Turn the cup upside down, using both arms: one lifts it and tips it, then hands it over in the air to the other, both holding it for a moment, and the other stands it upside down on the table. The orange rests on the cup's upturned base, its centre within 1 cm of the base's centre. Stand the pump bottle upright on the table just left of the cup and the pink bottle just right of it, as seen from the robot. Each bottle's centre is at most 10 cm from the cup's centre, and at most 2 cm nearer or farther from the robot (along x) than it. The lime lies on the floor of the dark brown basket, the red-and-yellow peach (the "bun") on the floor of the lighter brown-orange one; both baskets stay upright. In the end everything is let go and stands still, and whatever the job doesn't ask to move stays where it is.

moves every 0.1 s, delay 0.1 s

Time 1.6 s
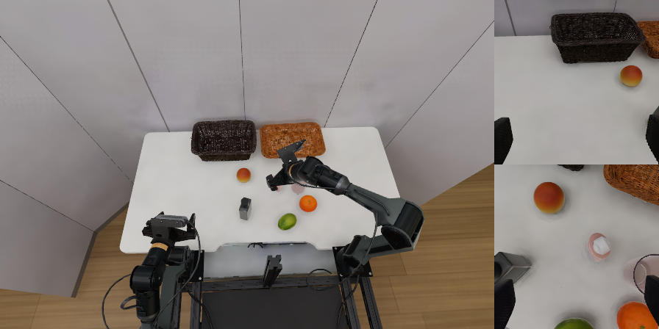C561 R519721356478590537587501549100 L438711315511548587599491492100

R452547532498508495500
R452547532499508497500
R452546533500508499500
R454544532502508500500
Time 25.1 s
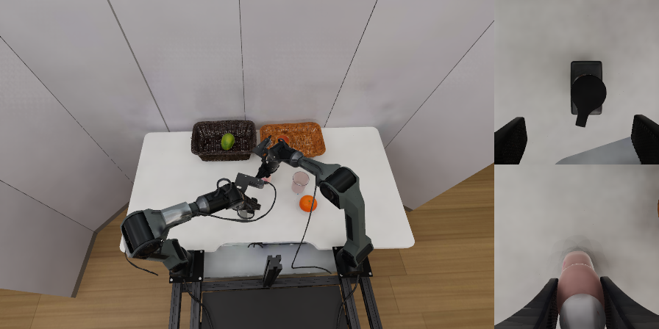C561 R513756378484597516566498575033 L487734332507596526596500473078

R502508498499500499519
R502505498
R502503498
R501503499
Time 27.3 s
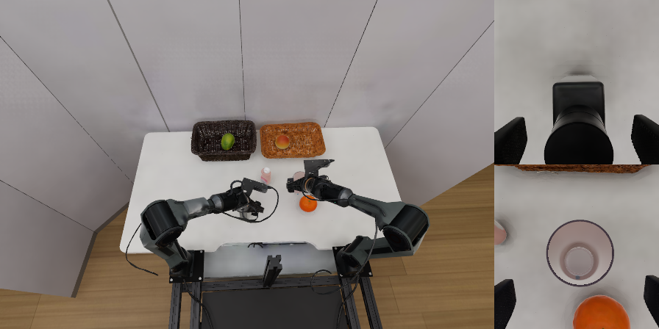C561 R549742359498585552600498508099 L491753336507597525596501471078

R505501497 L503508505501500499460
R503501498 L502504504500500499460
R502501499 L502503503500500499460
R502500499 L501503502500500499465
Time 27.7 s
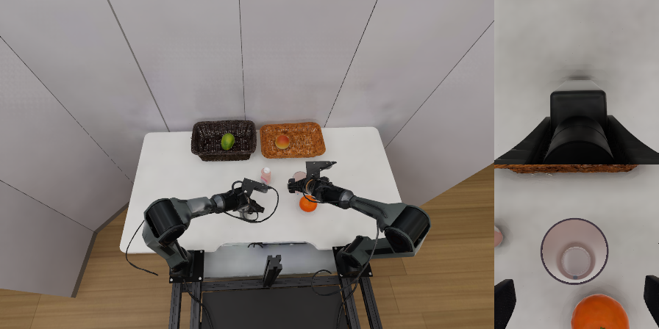C561 R550742359498585553600498506099 L491754337507596526596501471035

R502500499 L501503502500499499465
R502501499 L501496503500500499465
R502501499 L501489504
R502501499 L496484512500501499490
R502501499 L494478521500502499490
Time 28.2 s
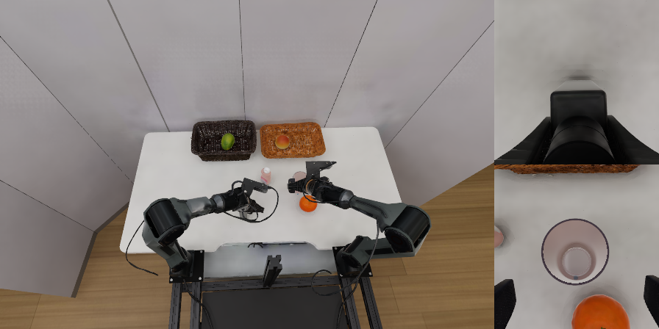C561 R550742359498585553600499506099 L490753338506597525595502470035

R502501499 L488478538501504498490
R502501499 L483481550502506498490
L478486560502507497490
L475490564502508498490
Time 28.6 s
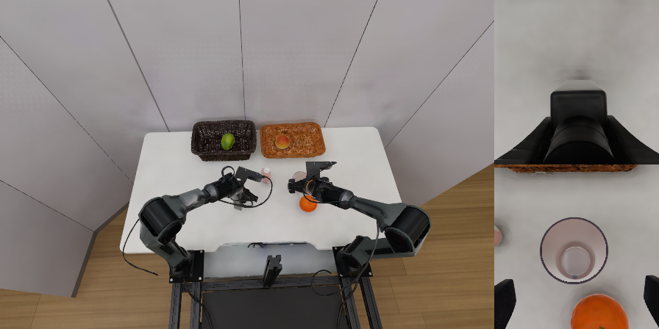C561 R550742358498585553600498507099 L483748351507597525594501466035

L476496561501508499490
L478498557501508499490
L485500542501506498490
L491501530501504498490
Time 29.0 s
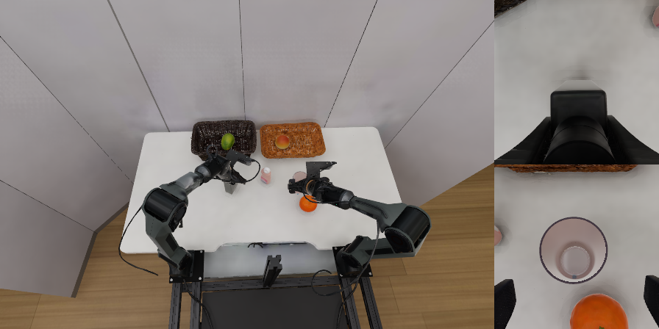C561 R550742358498585553600498507099 L474748369509597523591501458035

L497502518501502498490
L501502513
L502501510
L503500509503500498490
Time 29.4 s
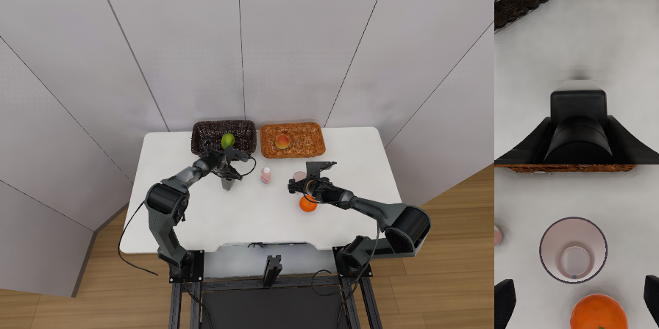C561 R550742358498585553600498507099 L472750371509597521590501456035

L504497509503499497490
L504496509503499497490
L503497509503499498490
L503497509503499498490
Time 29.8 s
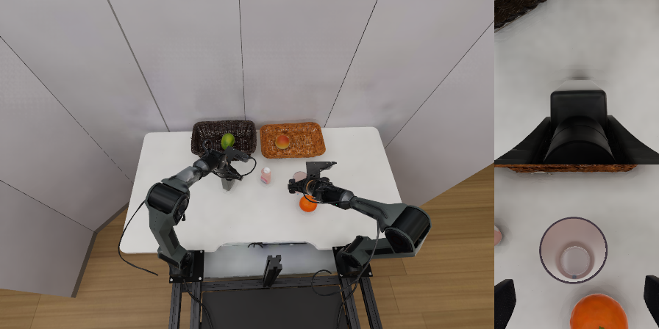C561 R550742358498585553600498507099 L472750371510597521590501456035

L503497509503499497490
L503496509503500497490
L503496509503500498490
L503497509503499498490
L503496509503499498490
L503496509503499498490
L503496509503499498490
L503496509503499498490
L502497509503499498490
L502496509503499498490
L502496508503499498490
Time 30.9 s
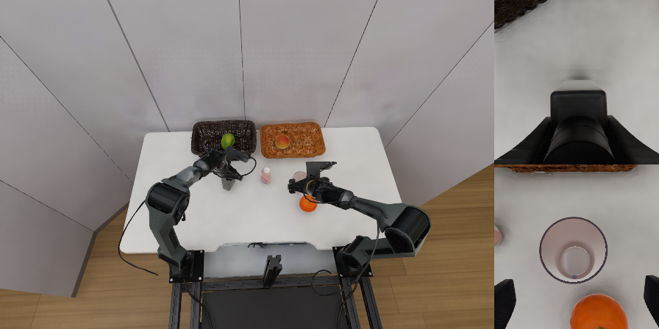C561 R550742358498585553600498507099 L473751371510597521590501456035

L503496508502499498490
L503497507502499498490
L503497507502500498490
L502497507502500498490
L502496507502500498490
L502496507502499498490
L503496506502499498490
L503496506502499498490
L503497506502500498490
L503496507502500498490
R498508505 L503502510503500498490
R496516511 L504509513503499498490
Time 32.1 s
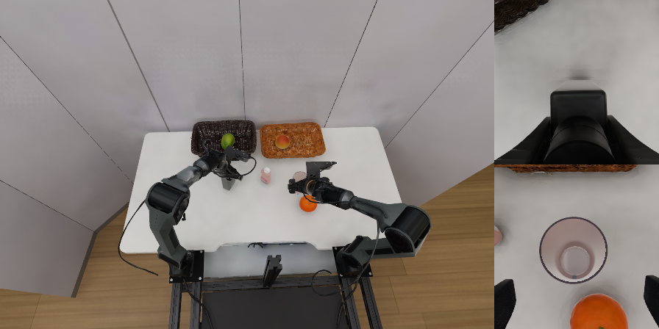C561 R550742358498585553600498507099 L473751371510597521590501456035

R496528518 L504513512503499498490
R497536523 L503514510503499498490
R499534521 L502510507502500498490
R499530518 L500510505
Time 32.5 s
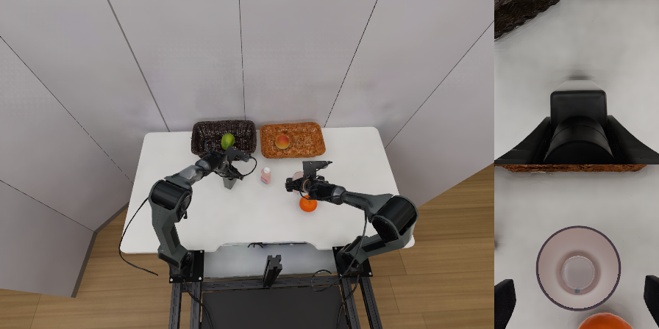C561 R549750364498585553600498507099 L474754374511597524590501456035

R500522513 L499510502
R500517510 L499509502
R501510507500501499460 L499509502500499499522
R501506504500501499460 L499509502500499499522
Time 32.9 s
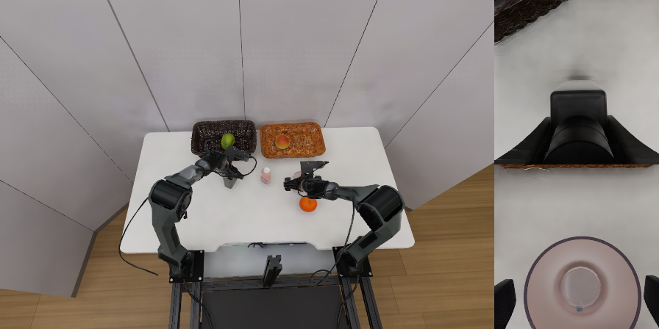C561 R548758368497585553600499507084 L474754374512596524590500456038

R501503503500501500460 L499509502500499500518
R501502503500501500460 L499507500
R501502502500501500460 L499505500
R501502502499501499460 L499505501
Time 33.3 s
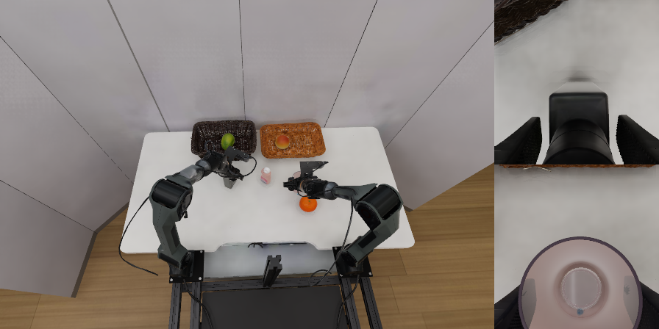C561 R548758368497584554600499507067 L474755375512596525590500456056

R501502502 L499505501
R501502502 L497493497
R502501502 L495481494
R502501502 L494468490499499497500
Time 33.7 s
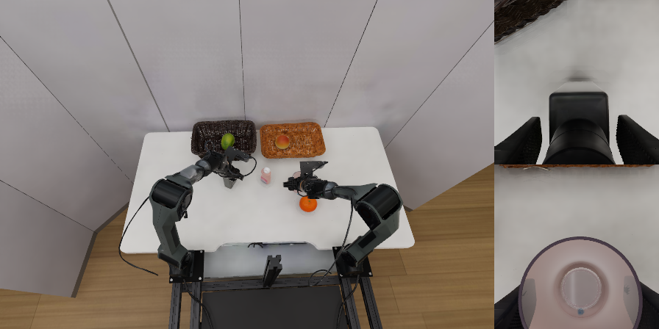C561 R548758368497585553600499507067 L473753374512596525590500456056

R502502502 L495459487498498495500
R501493502500501500490 L498459487496497488540
R501485502500502501490 L502461488495495481540
R498477502498507507490 L506459486493493474529
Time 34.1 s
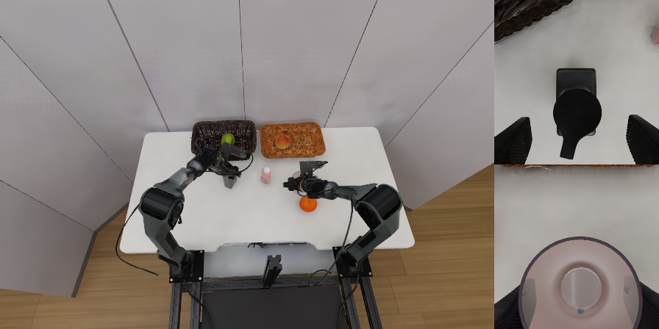C561 R548757368497585553600499507067 L472740370521595523591490460090

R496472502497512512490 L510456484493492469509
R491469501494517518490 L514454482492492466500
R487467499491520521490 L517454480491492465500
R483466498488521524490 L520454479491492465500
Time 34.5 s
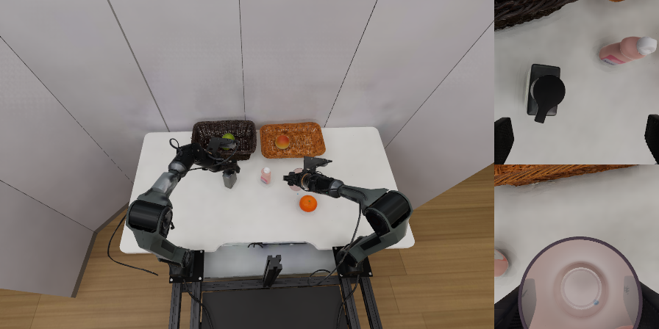C561 R545749368492586550599513493066 L475727367547586521587460471098

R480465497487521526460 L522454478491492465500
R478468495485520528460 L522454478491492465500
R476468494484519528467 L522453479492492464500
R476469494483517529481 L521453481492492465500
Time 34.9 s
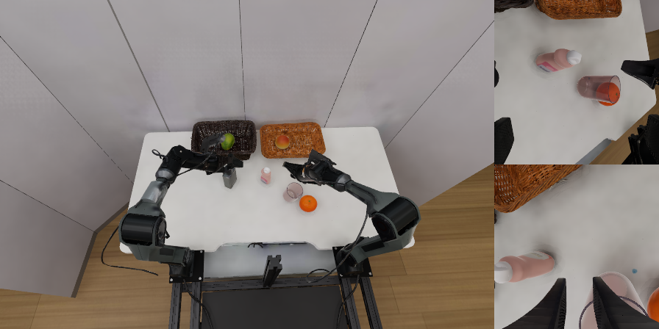C561 R538737367475589539584540463003 L483711359576561521564425487098

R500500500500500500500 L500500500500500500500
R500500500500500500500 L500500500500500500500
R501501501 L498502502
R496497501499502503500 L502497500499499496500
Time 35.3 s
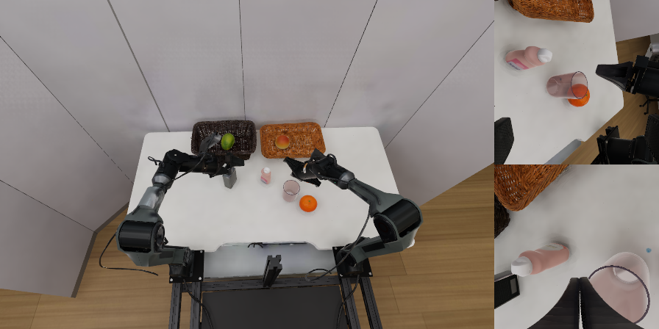C561 R538735366472589536580543457000 L484708358580556521559420489098

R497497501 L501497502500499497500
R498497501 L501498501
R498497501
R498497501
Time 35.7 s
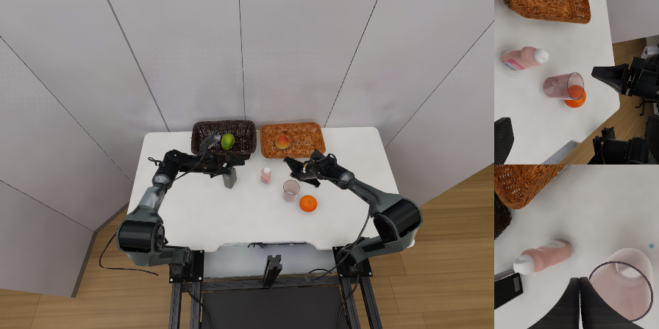C561 R537735366471589536579543456000 L485707358581555522558419490098

R498500496502496496540
R499502490504492491540
R500506481508485483540
R502510474510481477540
R504512471512478474540
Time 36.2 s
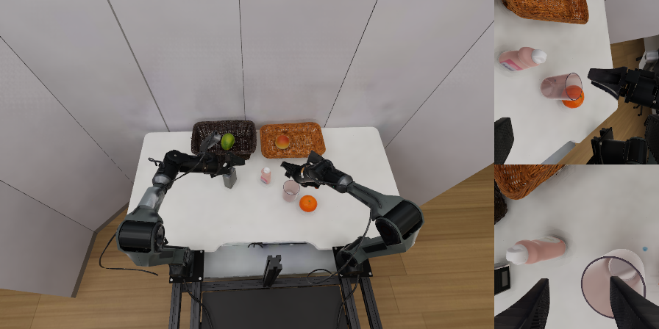C561 R536736361479589539590534471062 L485707358581554522557418489098

R505512471513477472538
R505510476512481476521
R505507481510485480507
R505505487507490486500
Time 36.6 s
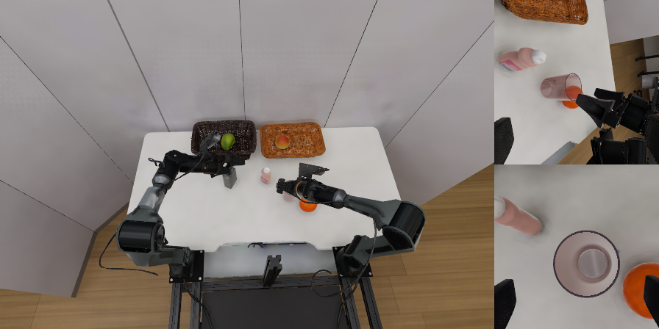C561 R537740352491588547599513495099 L485707358581554522557418489098

R505503491505493489500
R505503494503495492500
R504502496502497494500
R503501498501498496500
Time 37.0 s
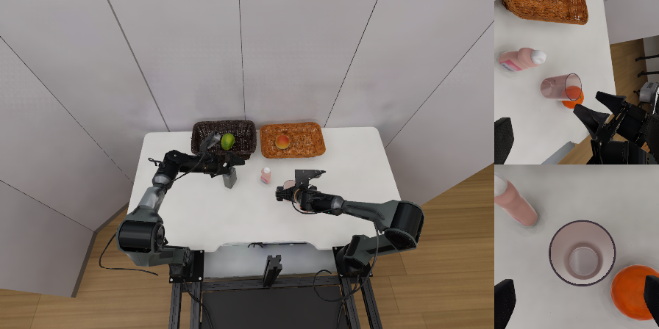C561 R537741349495586551600502505099 L485707358581554522557418489098

R503501499
R503502499
R503502499
R503501499
R503501499
R503501499
R503501499
R503501499
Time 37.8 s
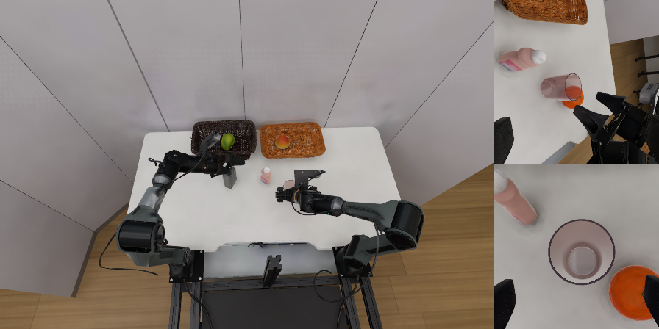C561 R537741349496585552600501506099 L485707358581554522557418489098

R502501499
hold
hold
hold
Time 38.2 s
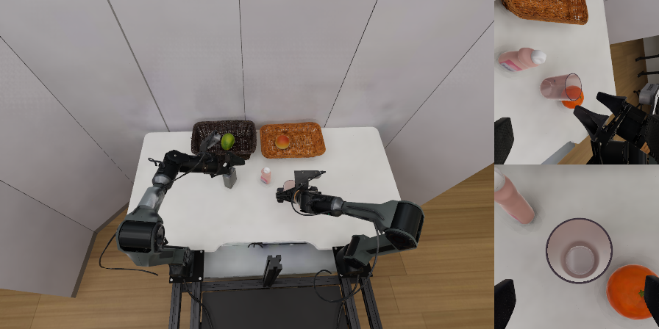C561 R538741348497585552600500506099 L485707358581554522557418489098

R500509506 L502494498499498495500
R499517512 L505487496498497491500
R498529519 L508477493496495484500
R497536523 L511470491496494479500
R497534521 L511471490496495480500
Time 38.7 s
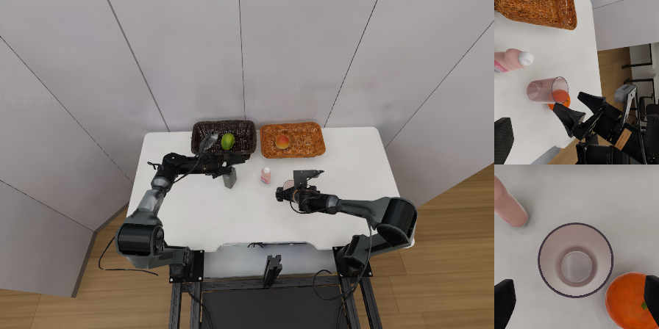C561 R538749353499585552600498506099 L487702357587543526545411496098

R497529518 L510475490497496482500
R497521514 L507482492498498487500
R498517511 L506486493498499491500
R499511506500501501460 L505490495499501494500
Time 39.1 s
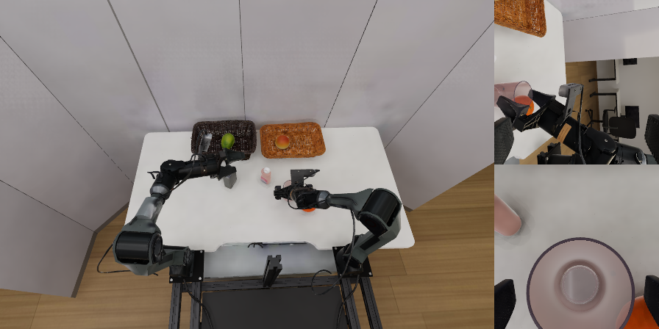C561 R538756358498585552600499507099 L489695355591529531530405501098

R499506503500501501460 L504493495499501496500
R500504502499501501460 L504495494499502497500
R500503501499500501460 L504497494
R500503500499500501460 L503497495
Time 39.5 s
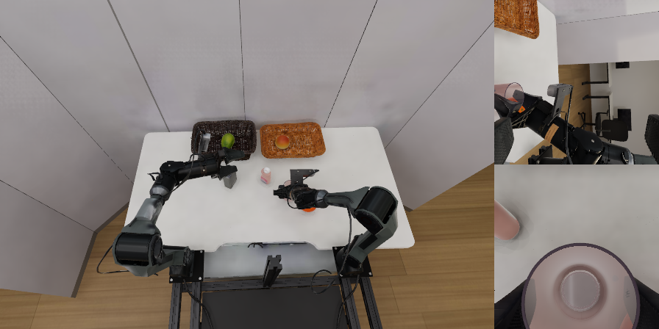C561 R537757359498585553600499506067 L489694356591527532528404501098

R500504500499500500460 L503497495
R499495500498501501490 L503497494
R499487500498501502490 L503497495
R497481500495505508490 L503498495
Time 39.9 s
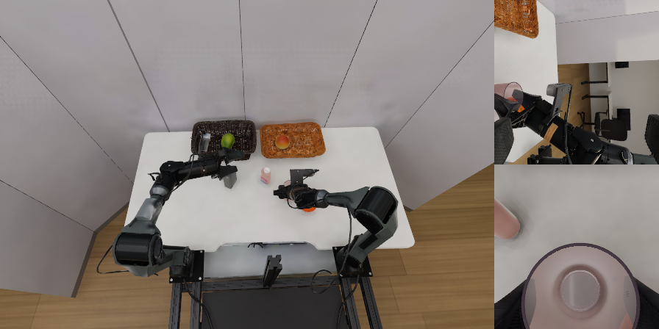C561 R537756358497586552600499506067 L489694355591527531528404501098

R495476502493510513490 L503498495
R492472503490514518490 L503497495
R489470503488516522490 L503497495
R486468503486517524490 L503498495
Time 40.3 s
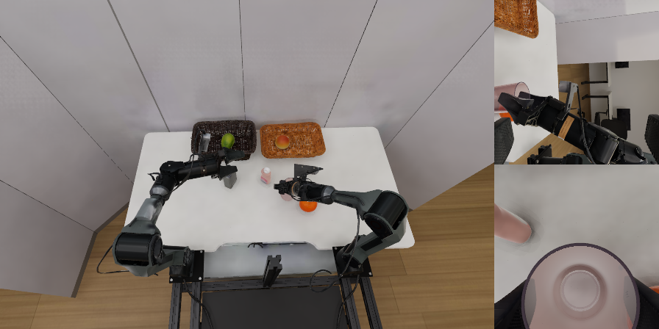C561 R536748358489589544598516492067 L489694355591527531528404501098

R484467503484517526490 L503498495
R481466503483517528490 L503497495
R480465503483517529490 L503497495
R478464503484516529490 L503497495
